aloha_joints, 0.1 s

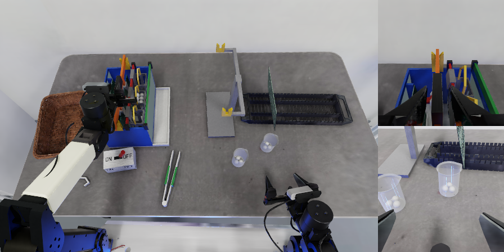R joints 2 0 2 -22 -7 1, 223 -273 103, 92 18 -36, 16 -98 -7, 92. L joints -6 83 55 14 -9 -2, 466 281 252, 96 5 -28, 6 -100 1, 24. Camera -7 5 870, 47 4 -88, 4 -100 -2
[-0.101, 1.442, 0.957, 0.240, -0.158, -0.037, 0.27, 0.040, -0.001, 0.033, -0.383, -0.126, 0.024, 1.00]

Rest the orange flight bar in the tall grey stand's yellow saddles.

[-0.101, 1.447, 0.965, 0.248, -0.160, -0.031, 0.26, 0.040, -0.001, 0.033, -0.383, -0.126, 0.024, 1.00]
